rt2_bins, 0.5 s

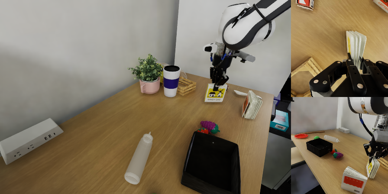R 606 -170 89, 0 0 -100, -65 76 0, 18. Camera 482 518 443, 54 -64 -54, -78 -62 -3

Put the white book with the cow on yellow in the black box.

0 118 165 189 128 128 112 255
